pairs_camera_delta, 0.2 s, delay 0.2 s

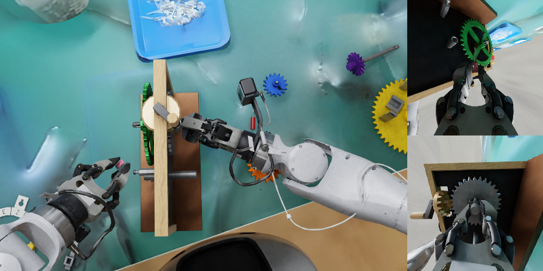R -35 -25 839, -93 -35 7, 1 17 98, 20. L -153 53 747, 48 -52 70, -71 -70 -3, 7. Camera 946, 0 -18 -98

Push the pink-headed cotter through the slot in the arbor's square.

R: position x=+0 y=+0 z=+0 grip=-3 | L: position x=+3 y=-14 z=+0 rotation rx=+10.0 ry=+1.8 rz=+14.1 grip=-7
